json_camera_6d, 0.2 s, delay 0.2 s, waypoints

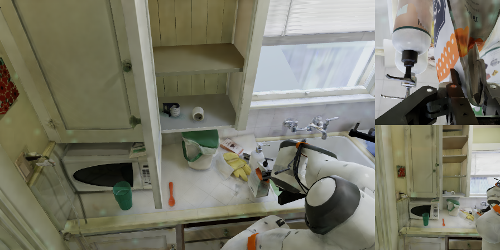R 380 230 1131, -22 6 97, -95 20 -22, 18. Camera 1077, 0 -79 -61
{"arm": {"position": [0.380, 0.230, 1.131], "rotation": [0.207, 0.978, -0.012, -0.954, 0.199, -0.223], "gripper": 0.018}}

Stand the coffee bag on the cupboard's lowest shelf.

{"arm": {"position": [0.375, 0.232, 1.130], "rotation": [0.192, 0.981, -0.017, -0.953, 0.182, -0.244], "gripper": 0.000}}
